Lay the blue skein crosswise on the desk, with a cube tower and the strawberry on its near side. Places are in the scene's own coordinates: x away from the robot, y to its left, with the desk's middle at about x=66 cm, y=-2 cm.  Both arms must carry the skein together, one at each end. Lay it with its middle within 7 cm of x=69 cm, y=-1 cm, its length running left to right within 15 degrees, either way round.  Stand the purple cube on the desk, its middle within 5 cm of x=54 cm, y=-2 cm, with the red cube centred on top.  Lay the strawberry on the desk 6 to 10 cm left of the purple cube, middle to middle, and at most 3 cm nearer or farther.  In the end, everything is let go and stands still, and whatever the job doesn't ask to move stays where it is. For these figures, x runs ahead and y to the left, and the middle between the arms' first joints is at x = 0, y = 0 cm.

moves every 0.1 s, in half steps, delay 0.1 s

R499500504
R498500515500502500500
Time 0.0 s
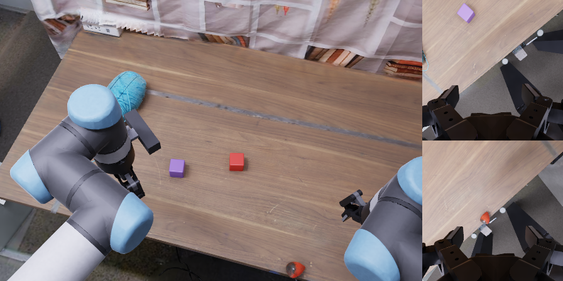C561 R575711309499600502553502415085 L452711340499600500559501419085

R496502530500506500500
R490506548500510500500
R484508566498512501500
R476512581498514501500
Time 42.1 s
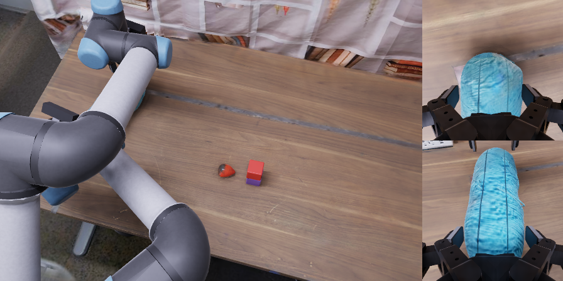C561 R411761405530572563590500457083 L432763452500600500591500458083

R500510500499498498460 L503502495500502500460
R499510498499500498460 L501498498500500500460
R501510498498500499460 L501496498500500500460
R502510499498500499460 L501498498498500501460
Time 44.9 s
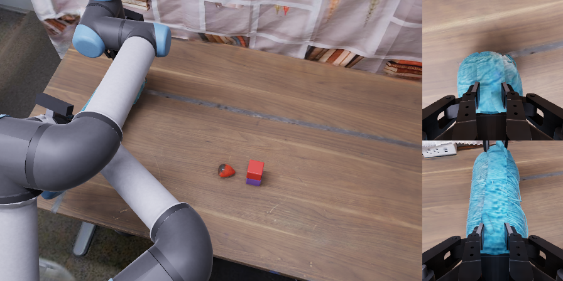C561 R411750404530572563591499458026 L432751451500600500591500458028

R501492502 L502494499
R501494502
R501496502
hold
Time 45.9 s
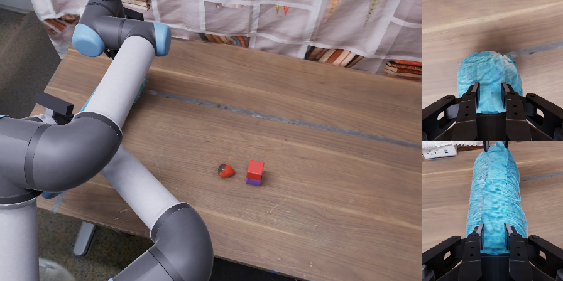C561 R411749405530572563591500458026 L433750451500600500591500458028

R533500500500490500490 L514502507500490500490
R533502500500490500490 L514506507500490500490
R533502500498490501490 L514508507500490500490
R533502500498490501490 L512506507498488501490
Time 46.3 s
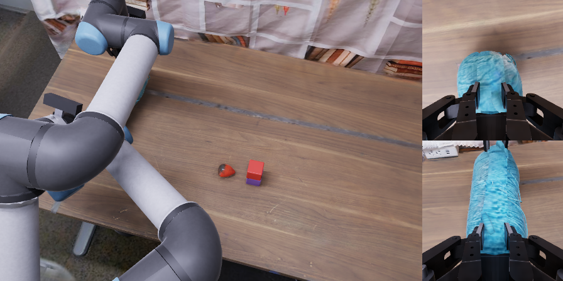C561 R416749405526572565593500463026 L435749452500600500593500463028

R533502500498488501490 L512508507498488501490
R533504500500488500490 L513510509498488501490
R523504500500492500490 L510510506498494501490
R523504500500494500490 L509510504498492501490
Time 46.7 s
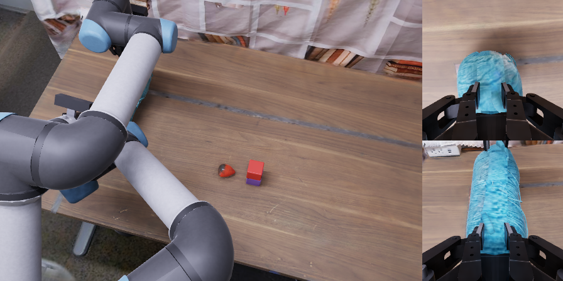C561 R422749405521572566595500470026 L437749454500600500595500470028

R525504500500492500490 L511510503498492501490
R533504500498488501490 L514512505498488501490
R533504500498488501490 L514512505498490501490
R533504500498490501490 L514510505498488501490
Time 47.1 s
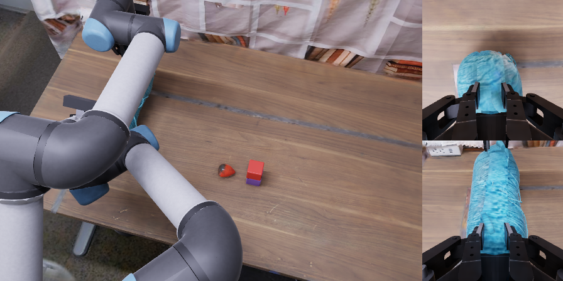C561 R428749405516572567597500476026 L440749454500600500597500476028

R533504500500490500490 L514510505498490501490
R533504500500490500490 L514510505498488501490
R533504500500488500490 L514512505498490501490
R522504498500492500490 L509512504498492501490
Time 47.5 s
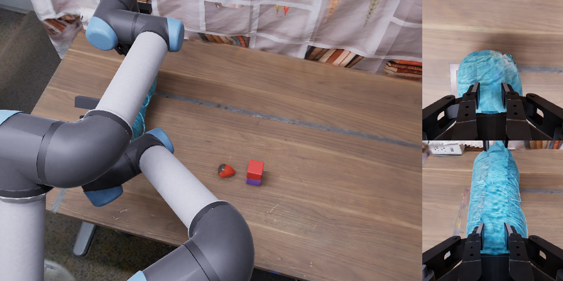C561 R433749405512572569598500483026 L442749455500600500599500483028

R522504498500492500490 L509512502498492501490
R525504500498492501490 L509510502498490501490
R533504500498488501490 L513510503498490501490
R533504500498488501490 L513510503498490501490
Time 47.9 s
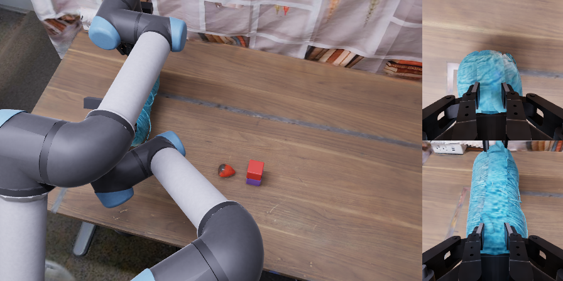C561 R437749405509572569599500487026 L443749456500600500599500488027

R532504498500488500490 L515512502498490501490
R532504498500490500490 L513512503498488501490
R532504498500490500490 L513512503498488501490
R532504498500490500490 L513510503500488500490
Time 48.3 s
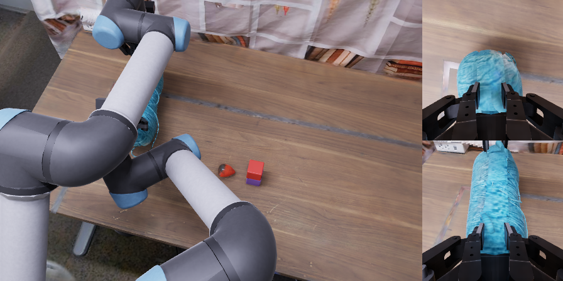C561 R443749405504572570600500494026 L446749456500600500600500495027

R522504498498492499490 L511510501500492500490
R520504499498492499490 L510510499498494501490
R522504498498490501490 L510506499498492501490
R531504498500488500490 L512508499498490501490
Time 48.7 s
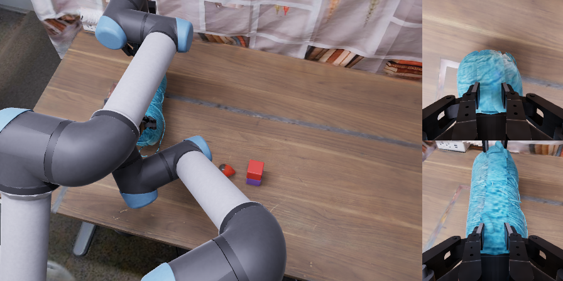C561 R448749405501572569600499500026 L448749456500600500600500500027

R532504498500488500490 L513510501500488500490
R532506498500490500490 L514510498498490501490
R532504498498490501490 L514508498498488501490
R531506498498488501490 L514508498498490501490
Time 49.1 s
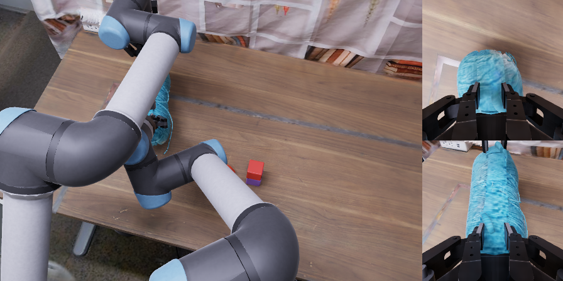C561 R455749405495572569600500507026 L450749456500600500600500508027

R531504498498488501490 L514510498500488500490
R520504499500492500490 L510510499500492500490
R520504499500492500490 L510508499500492500490
R524504498500490500490 L510504497498492501490
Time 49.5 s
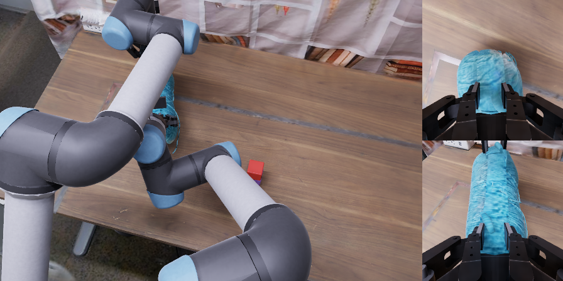C561 R459748405492572569599500513026 L452750456500600501599500513027

R532506498498488501490 L514506496498490501490
R531504498498488501490 L515506496498490501490
R531504498500490500490 L515506496500490500490
R531504498500490500490 L515506496500488500490
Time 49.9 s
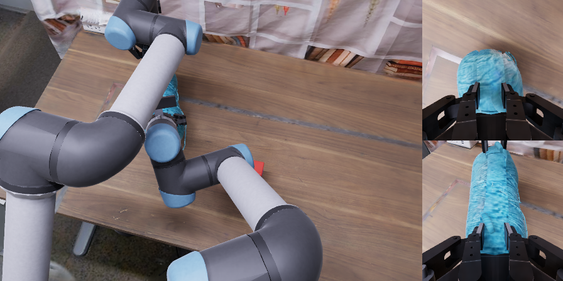C561 R465749405487572568598500519026 L454750455500600500598500519027

R530504496500490500490 L514506496499488498490
R531504498498488501490 L514504496499488498490
R520504497498492501490 L510504497498492501490
R520506497498492501490 L511502495498492501490
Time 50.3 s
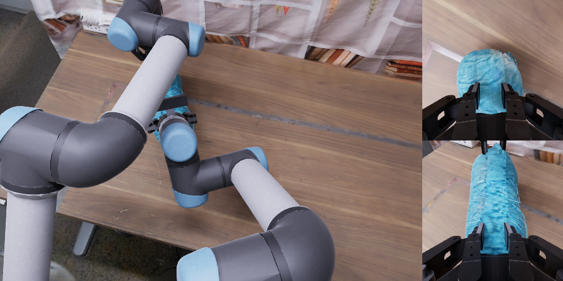C561 R470748405483572567597499525026 L456750455500600500597500526027

R522506496500490500490 L513502494500492500490
R530506496500488500490 L515506494500490500490
R531504498498488501490 L515504494500490500490
R531504498498488501490 L515502494498490501490
